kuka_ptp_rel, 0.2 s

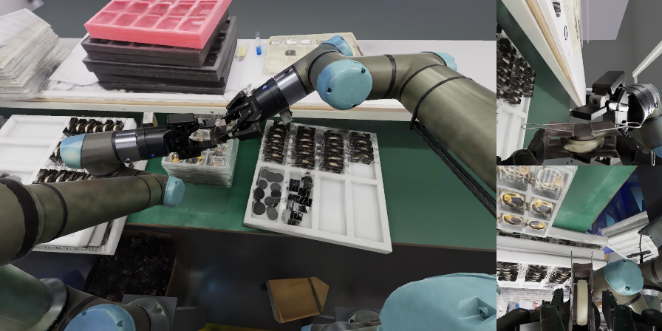R joints 95 -83 97 -83 -32 -114, 440 93 325, -27 82 -50, -95 -31 0, 42. L joints 79 -77 133 -225 -150 101, 433 114 321, 30 -95 -10, 3 -10 99, 70. Camera 73 -2 753, 53 5 -85, 5 -100 -3

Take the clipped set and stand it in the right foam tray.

R: PTP_REL {A1 0.13, A2 0.01, A3 0.02, A4 -0.43, A5 -0.07, A6 0.29}
R: GRIP(1.2)
L: PTP_REL {A1 0.00, A2 0.00, A3 0.01, A4 -0.02, A5 0.10, A6 0.00}
L: GRIP(30.2)
